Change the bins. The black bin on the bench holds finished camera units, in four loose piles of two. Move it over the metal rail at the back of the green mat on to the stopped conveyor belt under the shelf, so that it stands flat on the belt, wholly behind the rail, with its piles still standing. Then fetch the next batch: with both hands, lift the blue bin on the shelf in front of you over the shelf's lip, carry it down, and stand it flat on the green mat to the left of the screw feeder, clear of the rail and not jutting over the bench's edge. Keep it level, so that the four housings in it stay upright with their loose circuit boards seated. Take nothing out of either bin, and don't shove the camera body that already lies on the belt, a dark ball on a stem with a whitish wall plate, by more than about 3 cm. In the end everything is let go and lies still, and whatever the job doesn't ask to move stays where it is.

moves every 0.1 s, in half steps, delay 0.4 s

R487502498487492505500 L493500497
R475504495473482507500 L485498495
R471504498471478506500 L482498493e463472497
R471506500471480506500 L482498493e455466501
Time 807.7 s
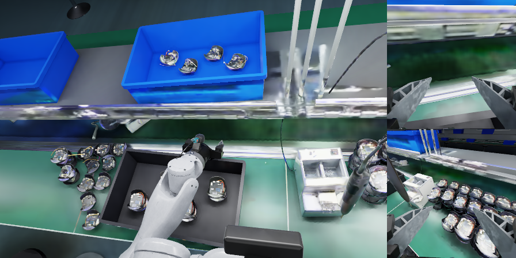C556 R627680290475558577595501531082e589632188 L463711368526558577595498469083e402694257

R473506499472480503495 L480500492500500502494
R471506498476480501495 L480498492500500502494
R471506498477480498493 L482498491500500500494e469470496
R469506496479480498500e516472531 L482498491e463464499
R469506498482482500500e514470532 L480500492
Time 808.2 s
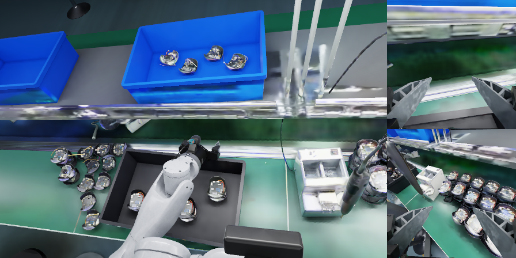C556 R620681289461571558589514543082e594627194 L459710367526558577595498469081e397689256

R468510494482482500500 L480498492
R468510494483482497500 L482498491
R469506496485482499500 L482498491e475470495
R468506494488482500492e507476523 L484500491498500500492e475468497
R469508496490482500492e505472524 L480500492498500502492
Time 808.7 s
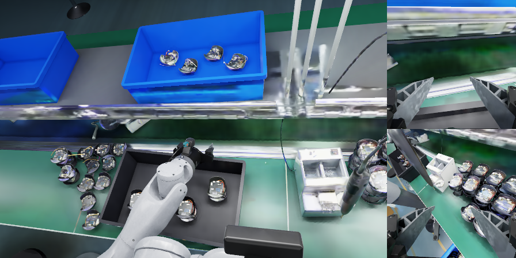C556 R613682288454581537582522554075e599621201 L455710365526558577595498469075e390683254

R470510492487484498500 L482498493
R470508492488484500500 L482498491
R468508494492484502495 L482500491500500500494
R468508494495486503495e503480518 L482500491500500502494
R468508494493486504500e502474520 L484500491e488478490
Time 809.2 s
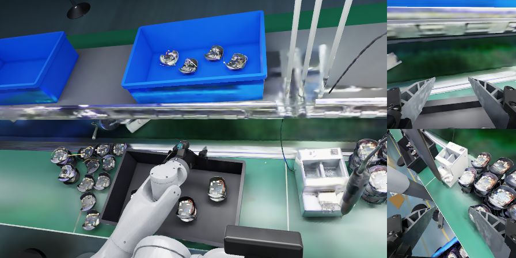C556 R606683286451585520573527563067e601617206 L450710364526558577595498469067e386678252

R473510489490486502500 L484498491e487480488
R471508489493486504500 L484500491
R468508492495486507494 L482500491498500500495
R468508494494488509494e504484522 L482498491498500500495
R468508494494490509500e503480524 L482498491
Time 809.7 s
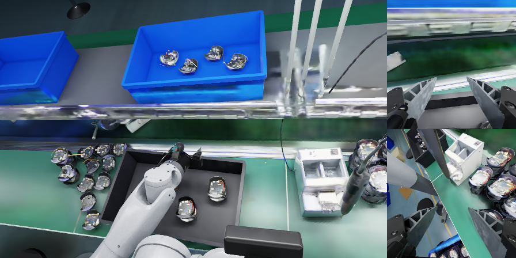C556 R599685285448585508564533569063e602614210 L446709362525558577595499470061e383674248

R473510489491490508500 L484500491
R474508491493490507500 L482500491
R471508496494492509494 L482500491500498500494
R468508494494494511494e504488522 L482500491500498500494
R468508494494496513500e503484524 L484500491
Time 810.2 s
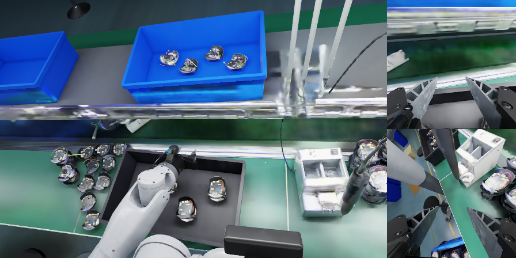C556 R591686283442581498555541573057e603612215 L441709360525559577595499469057e382671245

R473512489492496512500 L482500491
R472510491492496512500 L482500491
R469508496493498514494 L482500491498498500495
R467508496493500516494e504496520 L482500491498498500494
R469508496493502516500e502492520 L484498491
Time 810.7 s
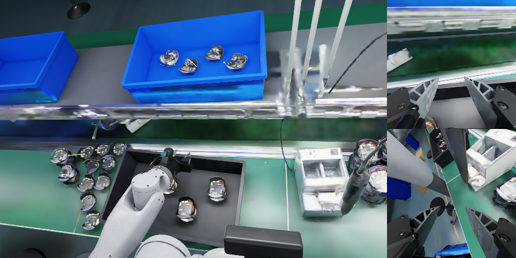C556 R584688281435575491546549574052e604612219 L437709358525559577595499470051e382669240

R474510491492502512500 L484500491
R472508493494502513500 L482500491
R469510496495504515500 L482500491
R469510498493506516500 L480500492
R469510498493508516500e503500514 L480502492
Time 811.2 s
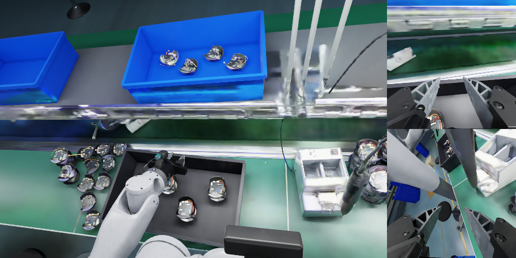C556 R577690280426566487540558571047e606613223 L432709356524560576596499471046e382668236

R469510498493508514500e503496514 L480502492
R472510493492510512500 L480502490498498500500
R471508498494514513500 L478502492
R471510498494514513500 L480502492
R471508498494512513500 L478502492
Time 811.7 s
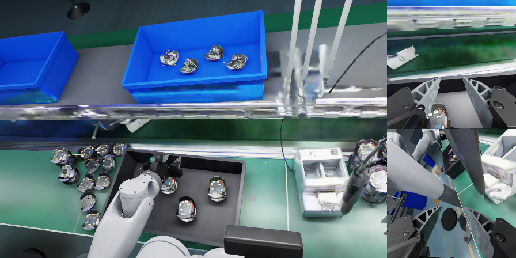C556 R569692280418555488535566566047e607614225 L428709354525560576595499470046e383666232

R471508500496514513500 L478502492
R470508502496516513500 L478502492498498500500
R471508500496518513500 L480502490
R471508500498518511500 L480502490
R472510502498518511500 L478504492
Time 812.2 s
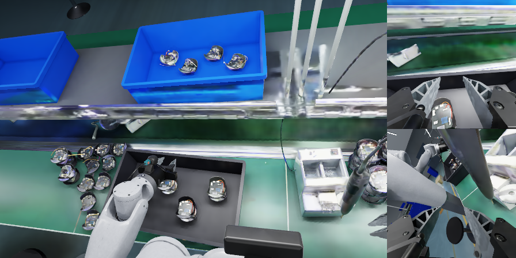C556 R562693280411545496535573558047e607614225 L424709352524560576596499471046e384665229

R472508502498520511500 L478504492498498502500
R472508503498520509500 L478502492
R472508503498520509500 L480502490
R472508503498520509500 L480502490
R474508503497522507500 L480502490
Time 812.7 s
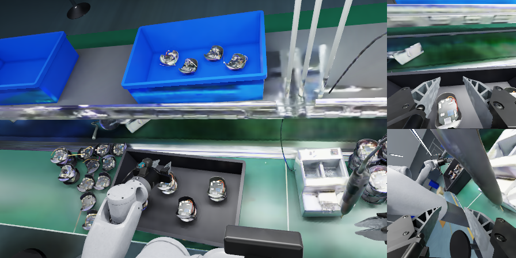C556 R555695282407535511536578552047e607614225 L419709350523561576596499471046e384663225

R474508505499522506500 L478502492
R474508505499522506500 L478502492498498500500
R473508507499522506500 L478502492
R473508507499520504500 L480502492
R473508507499520504500 L478504490
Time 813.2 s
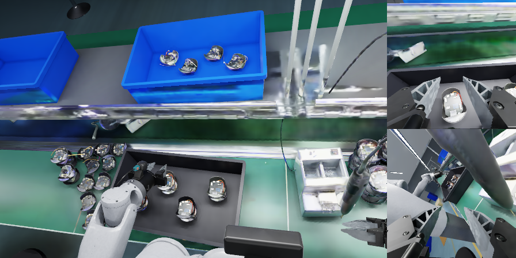C556 R548697284409529529540581544047e606614224 L415709347523561575596499471046e385662223

R471506508501520504500 L480502490
R471508510500520502500 L480502490498498500500
R472508512500520502500 L478502492
R471506510500518502500 L478504492
R471506510500516502500 L478502490
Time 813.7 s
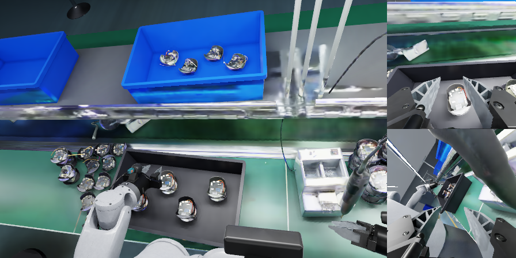C556 R542700286415526546545582536047e606614224 L410709345523562575596499472046e386660220

R472508514502516500500 L480502490498498500500
R473508516502516500500 L480502490
R472506512502514500500 L480502490
R472508512502514500500 L478502492
R474508513502512498500 L478504492498498502500e508508490
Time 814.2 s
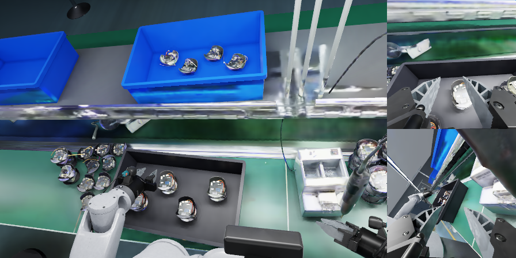C556 R536702290424526560551581529047e607617224 L406709343522563575596499472046e387659218

R473506516504508497500 L480504490e510510490
R475506517505508495500 L480500492
R475508517505508495500 L478500492
R473506516503508495500 L478502492
R474506515503508495500 L480502492
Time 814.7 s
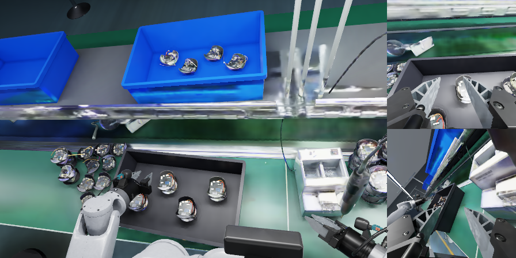C556 R531704294434526570557578524047e609623226 L401710341521564574596500473046e388658216

R475504517505504495500 L480502490498498500500
R475506519505502493500 L480502490e511508492
R476504521507500493500 L480504490e511510492
R474502522507500493500 L478500492
R476504521507500493500 L478500492
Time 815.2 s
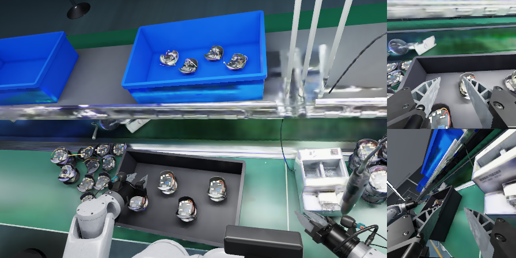C556 R525707299441528576564573523047e610631228 L397710339521564574596499473046e389658215

R476502521507500493500 L478502492498498500500
R476502523507500493500 L480504490
R476502523507498493500 L480504490e509508494
R476502523506498491500 L480504490e511510494
R478502523506498491500 L480500492500496500500
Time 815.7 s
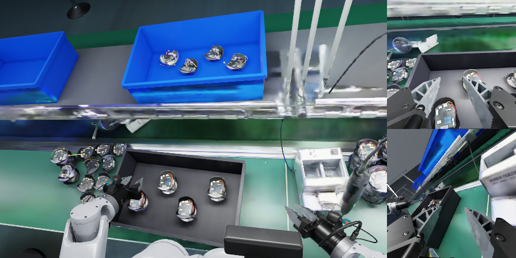C556 R520709303444529577570566526047e611640230 L392710337520564574597499474046e390659213

R476500523507498493500 L480500492
R478502523508498490500 L480502492
R478502523508498490500 L478504490
R478502523506498491500 L480504490
R478502525506498491500 L480504490
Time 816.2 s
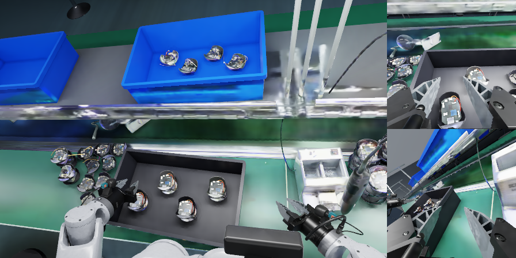C556 R515710309445530578575558530047e610648232 L388711335519565574597499475046e391659212

R478500525506498491500 L480502490e507510496
R478502525506498491500 L478502490498498502500e507512496
R478500523506500491500 L478500492
R478500523506500491500 L482502491
R476500523504500491500 L480504490
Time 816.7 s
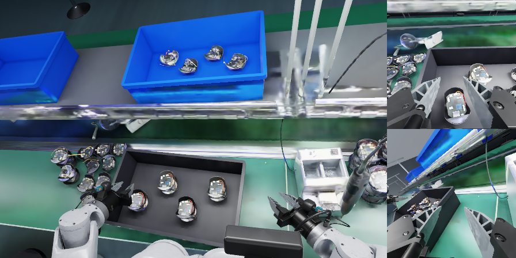C556 R510711314447531579580549534047e608656236 L383711333519565573597499475046e392659211

R479500527504500489500 L480504490
R476498525506500489500 L480504490
R478498525506500489500 L480504490
R476500525504500491500 L480502490498498500500e504508499
R479500527504504489500 L480502490e504510501
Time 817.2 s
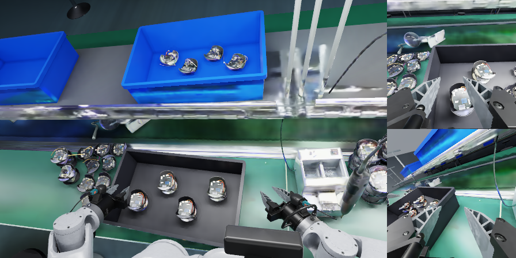C556 R505713319450533580584540536047e605664240 L379712331518565573597500476046e392660211

R478500525504504487500e479532537 L480500494
R476496523502504489500e477530537 L480504492
R477496527502504489500 L480504492
R476498525502504489500 L480504490
R478498525502506487500 L480504490
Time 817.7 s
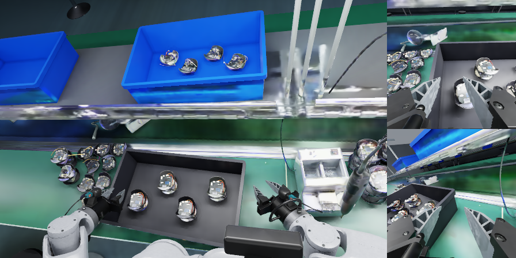C556 R501714325456536582589528536047e601672245 L374712328518566573597500476046e393660211

R478498525500510488500 L482504489
R476496525498510490500 L482504491498498500500
R476496523496508491500 L482504491e502510502
R483494518499506494500 L489502494e502512502
R485494515497508495500 L489500496
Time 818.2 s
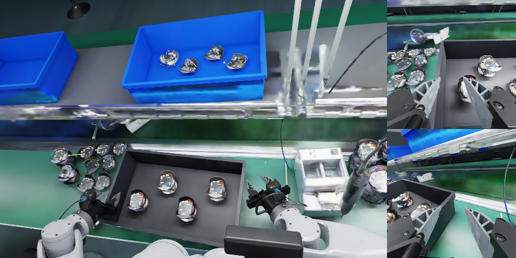C556 R497715331465541584594517531047e594680253 L370713326518566573597500477046e393660211

R489500516495510493500 L489502494
R483494518497510495500 L487502494
R487496515497510495500 L489502494
R486498513495508495500 L489502496
R490498510497506496500 L491502496
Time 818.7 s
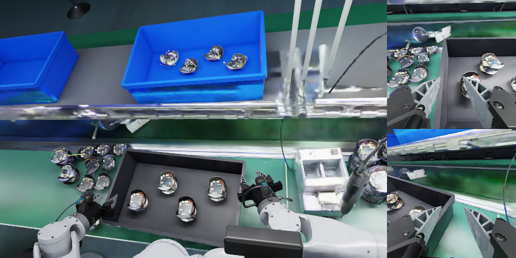C556 R493715335476547585597510522047e585687260 L367714325517566573597500477046e393661211

R492496510498506498500 L493502495
R494498509495508497500 L493502495
R492498510495508497500e460526494 L493502495
R490498510495508497500e457528488 L493502497
R493504505494510499500 L493502497
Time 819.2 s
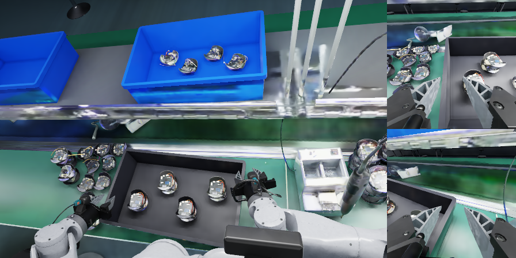C556 R491715338485551585599506514047e577692264 L365714324517566573597500477046e393660211

R491502506494508499500 L493502495
R493500504496504499500 L495502497
R493498504496506499500e464522481 L493502497
R497500507493510497500e452528475 L493502497
R493504504492510500500 L493502495e502508502
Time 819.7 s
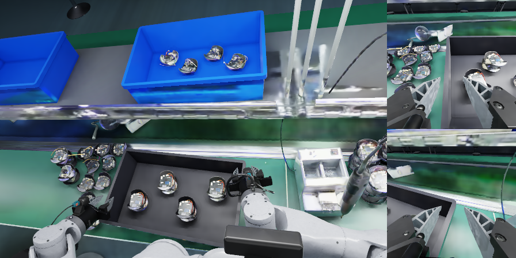C556 R490714340493555583600503506047e568696263 L363715323517566573597500477046e392660211

R491502506494510501500 L493502495e502510502
R493502505494510499500e447520480 L493500497
R493502505492510500500e437522472 L493500497
R492504500492508502500 L496500499
R494502499
